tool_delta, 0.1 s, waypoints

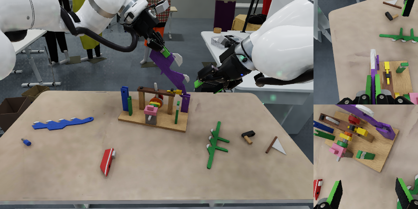R 182 332 537, -46 81 36, 89 40 22, 84. L 45 263 689, 70 70 -15, -22 1 -98, 7. Camera 557, 1 61 80, 100 -2 0

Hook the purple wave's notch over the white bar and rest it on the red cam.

R500499499500500500499 L501502512500499500493
